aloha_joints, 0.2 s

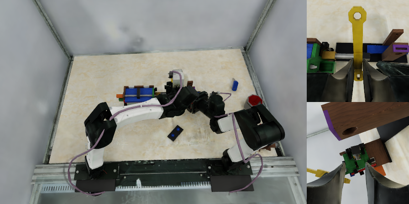R joints 17 88 17 53 -17 96, 328 -123 113, 79 54 -29, -36 2 -93, 34. L joints -65 110 88 -23 -57 -40, 326 -65 183, 92 1 -38, 1 -100 0, 13. Camera -194 7 963, 51 2 -86, -2 -100 -4
[-1.126, 1.918, 1.539, -0.405, -0.991, -0.696, 0.14, 0.295, 1.535, 0.293, 0.924, -0.300, 1.678, 0.38]

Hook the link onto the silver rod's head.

[-1.096, 1.947, 1.507, -0.277, -0.942, -0.614, 0.00, 0.295, 1.535, 0.293, 0.924, -0.300, 1.678, 0.37]
